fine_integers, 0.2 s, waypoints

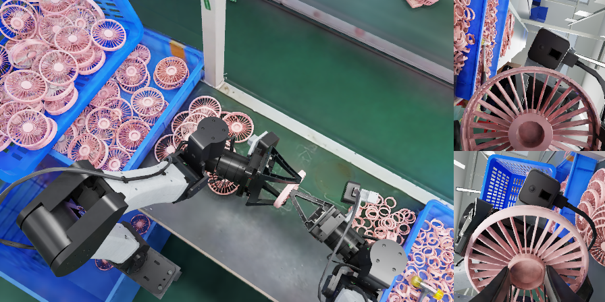R 271 -37 203, 24 97 0, 27 -6 -96, 25. L 274 -12 200, 17 -98 -7, 22 -4 98, 95. Camera 49 -15 868, 32 20 -93, 53 -85 0
27106,-3656,20272,-15813,-273,-4055,2540,27370,-1195,20049,16155,3082,-327,9542

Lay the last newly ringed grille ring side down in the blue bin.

27092,-3551,20346,-15799,-319,-4096,2034,27856,-1191,20468,16109,3072,-242,9482
